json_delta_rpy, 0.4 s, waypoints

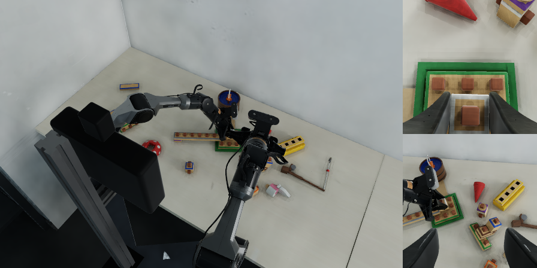R 257 -230 372, 74 22 -63, 20 -97 -12, 58. L 451 -53 61, 27 -48 -84, -88 -48 -1, 31. Camera -346 -411 1176, 51 33 -79, 53 -85 -1

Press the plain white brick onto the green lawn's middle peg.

{"right": {"position": {"x": 0.0, "y": -0.2, "z": 0.0}, "rotation": {"roll": 0.0, "pitch": 0.0, "yaw": -0.1}, "grip": 0.59}, "left": {"position": {"x": -1.9, "y": 1.3, "z": -8.5}, "rotation": {"roll": 0.1, "pitch": 0.9, "yaw": 0.2}, "grip": 0.00}}
